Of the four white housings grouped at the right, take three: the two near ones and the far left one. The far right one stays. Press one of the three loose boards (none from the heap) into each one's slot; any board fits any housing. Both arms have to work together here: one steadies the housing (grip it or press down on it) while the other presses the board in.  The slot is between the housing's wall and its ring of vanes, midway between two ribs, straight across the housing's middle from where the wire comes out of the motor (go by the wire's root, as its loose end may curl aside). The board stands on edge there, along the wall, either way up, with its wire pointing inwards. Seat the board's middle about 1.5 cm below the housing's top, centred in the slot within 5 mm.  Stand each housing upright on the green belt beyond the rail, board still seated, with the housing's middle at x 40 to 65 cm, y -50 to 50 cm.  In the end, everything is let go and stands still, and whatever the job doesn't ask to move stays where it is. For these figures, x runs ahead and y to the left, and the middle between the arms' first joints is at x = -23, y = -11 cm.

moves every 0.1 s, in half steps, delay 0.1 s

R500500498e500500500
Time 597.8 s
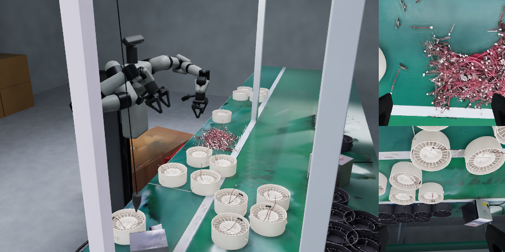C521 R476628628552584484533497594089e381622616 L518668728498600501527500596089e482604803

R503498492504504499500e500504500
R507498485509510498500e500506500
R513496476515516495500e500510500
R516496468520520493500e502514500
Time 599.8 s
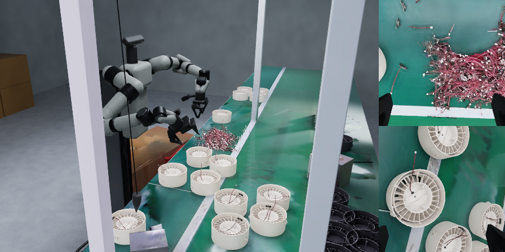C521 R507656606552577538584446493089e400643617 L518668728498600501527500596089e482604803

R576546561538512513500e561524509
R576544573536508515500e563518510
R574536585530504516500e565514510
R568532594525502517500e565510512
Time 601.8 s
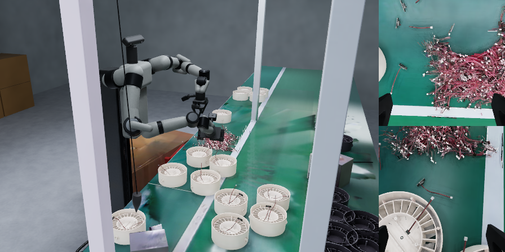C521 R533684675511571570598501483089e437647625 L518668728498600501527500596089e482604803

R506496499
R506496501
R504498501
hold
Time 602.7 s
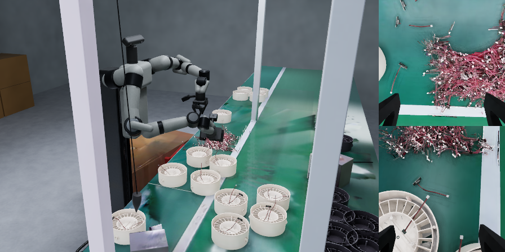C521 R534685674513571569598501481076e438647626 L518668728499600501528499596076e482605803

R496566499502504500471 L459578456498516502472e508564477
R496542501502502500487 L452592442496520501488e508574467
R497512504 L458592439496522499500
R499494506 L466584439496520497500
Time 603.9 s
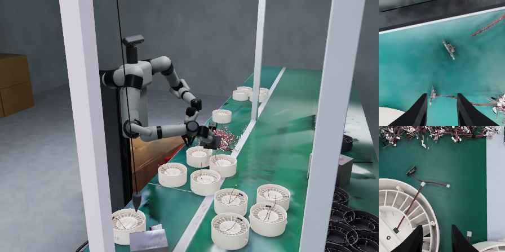C521 R534696673515571569597502478026e436651628 L502708708500600500551500586026e482637788

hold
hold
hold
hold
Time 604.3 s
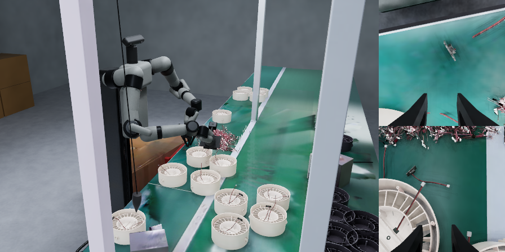C521 R534696673515571569597501478026e436651628 L502708708499600500551500586026e482637788

L497498504498490500500
L493496507498480498500
L485494516500464500500
L478496522502456500500e483468538
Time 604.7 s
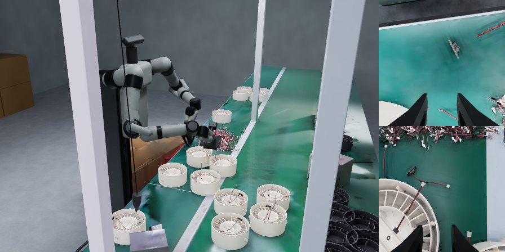C521 R534696673515571569598501478026e436651628 L502707708500600498546501589026e481637789

L478494529504452501500e487458540
L477490526502452500500
L482492521500458500500
L476498520500466502500
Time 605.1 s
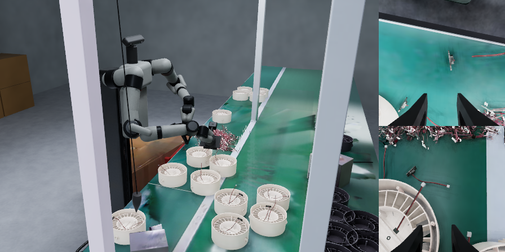C521 R534696674515571569598501478026e436651628 L499706712501600499511501599026e477631797

L485510514502478502500e502474509
L492522509502488500500e511482498
L503516507
L508504503
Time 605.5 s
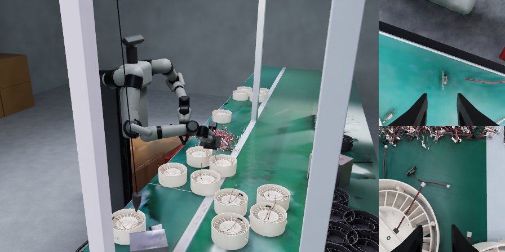C521 R534696674515571569598501478026e436651628 L495708714499600499499501600026e476628799

hold
hold
R502516500 L498514500
R502530502 L496528499500496500500
R500538500 L492534499
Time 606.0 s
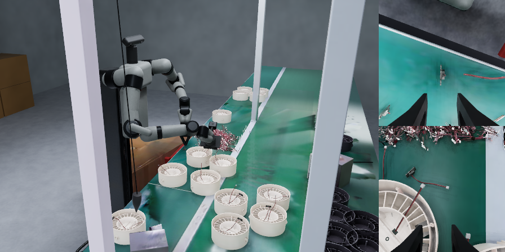C521 R534696674515571569598500478026e436651629 L497709715502600500497500600026e476628799

R496538499 L486532497e503506492
R496532501 L492526499e508498491
R496530501 L502520500
R498522500 L509508498
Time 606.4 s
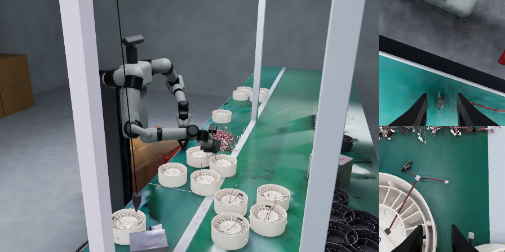C521 R535701674515570569598500478026e437652630 L494716715499600500496500600026e476630797

R498516500
R498508502
R498508500
R498508500
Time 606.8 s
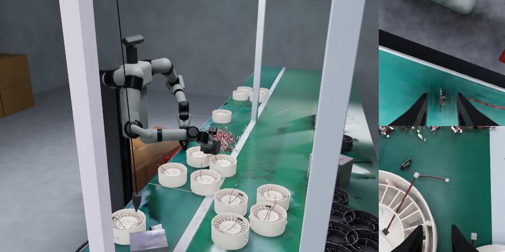C521 R534703674515570569598501478026e437653631 L495717715500600500496500600026e476630797

R498508500
R498506500
R498504500
hold
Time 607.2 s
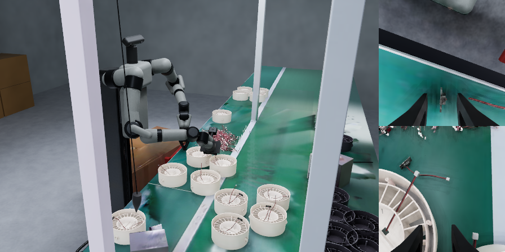C521 R534704674515571569598501478026e437653631 L495716714500600500496500600026e477631797

hold
L502502500
L502506500
L502506500
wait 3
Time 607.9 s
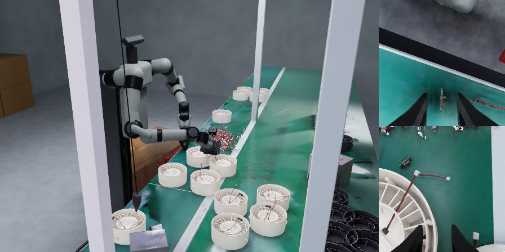C521 R534704674515571569598501478026e437653631 L496717714501600500495500600026e477631796

hold
R500500500500500500475 L500500500498500502480
R500500500500500500475 L500500500500500502480
R500500500500500500488 L500500502500500500490
hold
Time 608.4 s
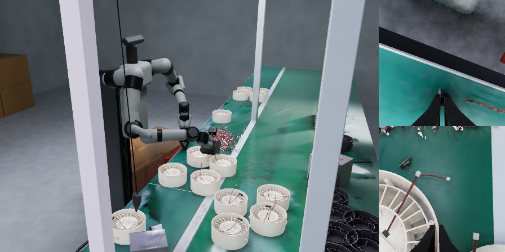C521 R534704674515571569598501478004e437653631 L496717714500600499495501600004e477631796

hold
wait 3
L501480496500502500500
L501460494500504500500
L507432473500518500500
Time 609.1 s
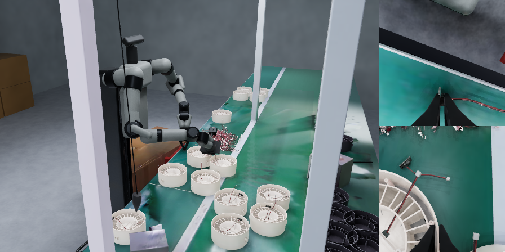C521 R534704674515571569598501478004e437653631 L495716714500600499496501600004e477630796

L516418456500530498500
L525410431498542498500e557476456
L524406415496550497500e570476438
L527438407499556496500
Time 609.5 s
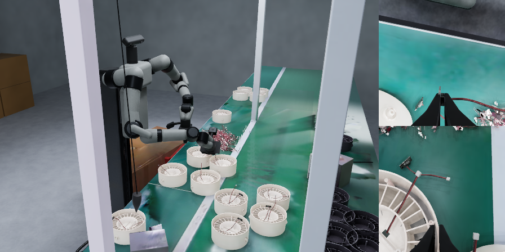C521 R534704674515571569598501478004e437653631 L497702707499600499514501599004e483627793

L526468403498558498500
L516490399500560502500
L519488396498560500500e559486377
L518488400498556498500e553470376
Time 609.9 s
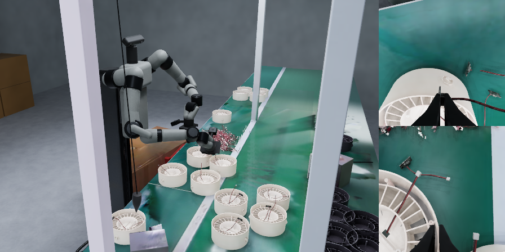C521 R534704674515571569598501478004e437653631 L502695690499600500552500585004e495629775

L517484408498554498500
L514494421496544499500
L508506434498536500500
L503520462498520500500e502502447
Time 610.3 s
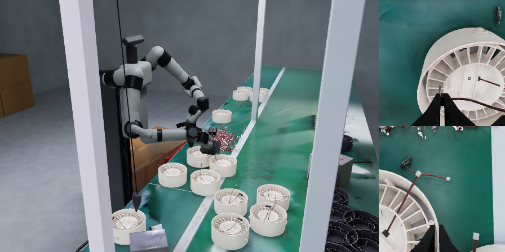C521 R534704674515571569598501478004e437653631 L505694673500600500580500561004e502626753

L497530483498506500500e496508477
L498518498
L498510502
L496504501
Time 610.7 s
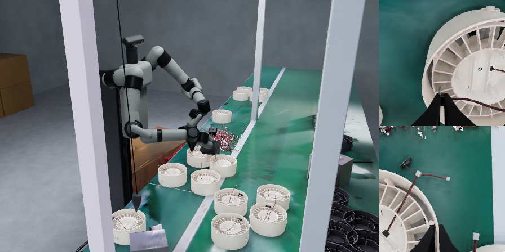C521 R534704674515571569598501478004e437653631 L507698668501600499584500554004e502627746

L498502502
hold
hold
L496502501
L498502502
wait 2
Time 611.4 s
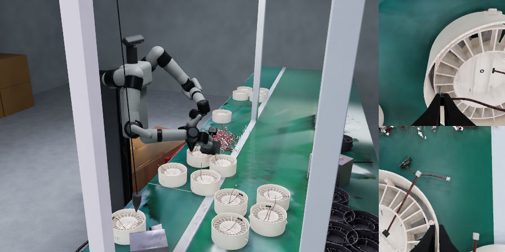C521 R534704674515571569598501478004e437653631 L506698668500600499584500554004e502627746

hold
L501514494500498500500
L502526488502494500500
L502532490502492502500
L500524490
L503518494
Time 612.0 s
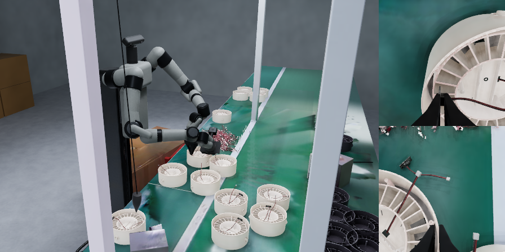C521 R534704674515571569598501478004e437653631 L506703668500600501583500556004e501630744

L503516496
L500510498
L500508500
L502506502
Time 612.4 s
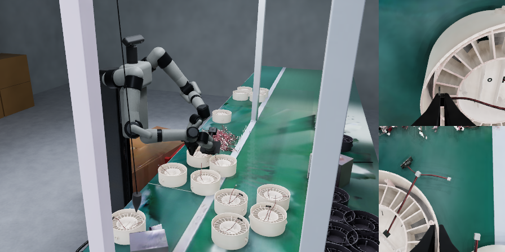C521 R534704674514571569598501478004e437653631 L506705667500600500583500556004e500631744

L502508502
L502508502
L500506502
L502506502
L502506502
L502506502500498500508
L500506502500498500508
L500504502500498500505
L502502500
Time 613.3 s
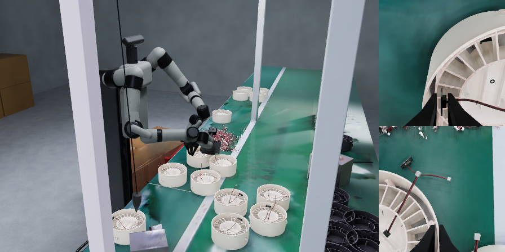C521 R534704674514571569598501478004e437653631 L506705667500600499583501556010e500632744

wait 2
L501482496
L501462492
L516466503506498491500
L532482516512500480500
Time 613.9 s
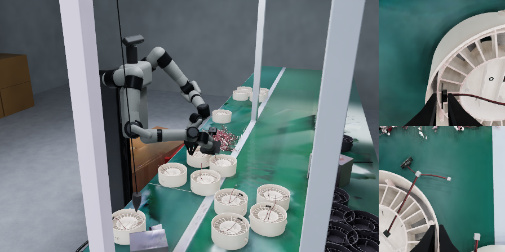C521 R534704674515571569598501478004e437653631 L506702666500600500582500558010e501630744

L523506517511500482500
L513518508511502486500
L504520501506502491500
L495518495e500496490
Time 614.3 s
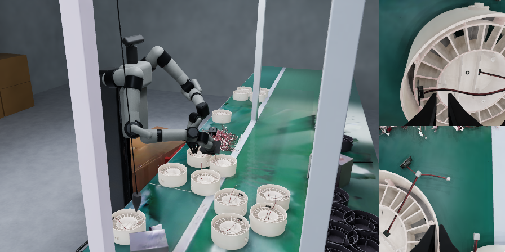C521 R534704674515571569598501478004e437653631 L510703669510599507581487557010e502627743

L488508490498500502500e501492492
L486500487497500504500
L484500487497500506500
L482502489497500508500
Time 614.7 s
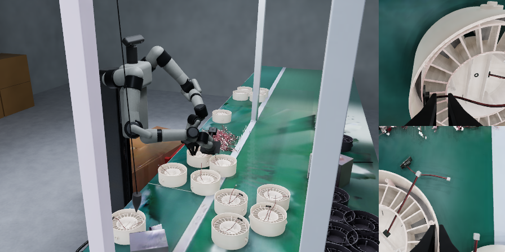C521 R534704674515571569598501478004e437653631 L509705667510599506581488557010e502627742

L483500491497500506500
L485500493
L489500494
L492500497
